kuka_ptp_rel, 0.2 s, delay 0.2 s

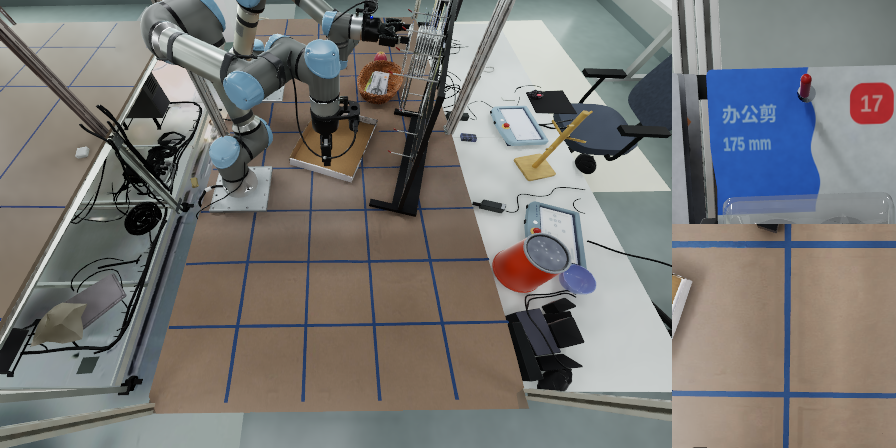R joints 53 -103 99 -87 -89 -37, 402 -504 357, 0 0 -100, 1 -100 0, 88. L joints -115 -118 -90 28 100 -1, 702 -51 484, 96 -26 1, -26 -96 0, 82. Camera 433 -1113 997, -1 48 -87, 100 -1 -1

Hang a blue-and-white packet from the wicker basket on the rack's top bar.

L: PTP_REL {A1 0.08, A2 -0.29, A3 0.47, A4 -0.18, A5 -0.23, A6 0.00}
L: GRIP(42.0)
